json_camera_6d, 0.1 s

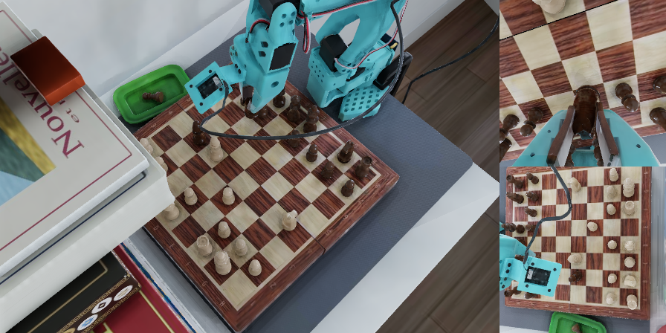R -3 -91 584, -14 50 85, -44 -80 40, 10. Camera 573, 0 -44 -90
{"arm": {"position": [-0.003, -0.091, 0.584], "rotation": [-0.886, 0.320, -0.335, -0.441, -0.805, 0.397], "gripper": 0.010}}

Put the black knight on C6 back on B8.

{"arm": {"position": [0.003, -0.119, 0.575], "rotation": [-0.916, 0.222, -0.334, -0.354, -0.837, 0.416], "gripper": 0.000}}
